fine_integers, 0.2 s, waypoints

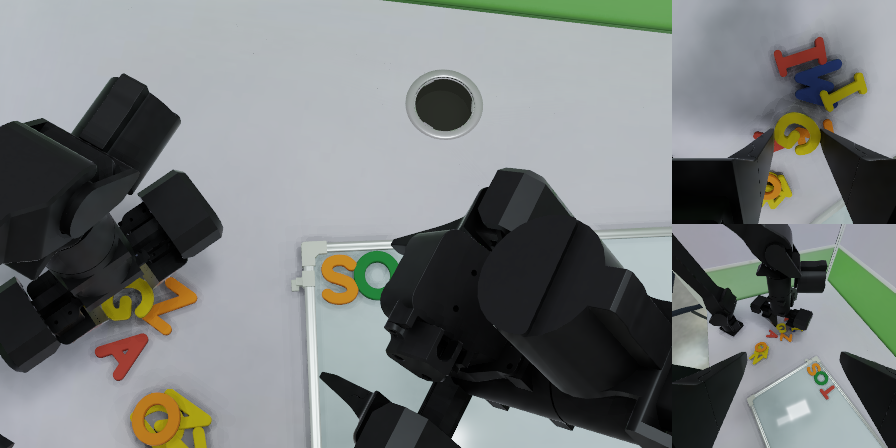R 119 22 282, 26 72 -64, 94 -35 -1, 86. L 172 226 35, -2 -6 -100, 69 -72 3, 39. Camera -49 23 914, 33 4 -94, 13 -99 0
11861,2192,28159,-20285,-14050,-9487,8600,17230,22601,3548,28712,11505,-576,3882

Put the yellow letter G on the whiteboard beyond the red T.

11869,2260,28822,-20164,-13969,-9629,8600,17409,22012,3876,28830,11212,-581,2841
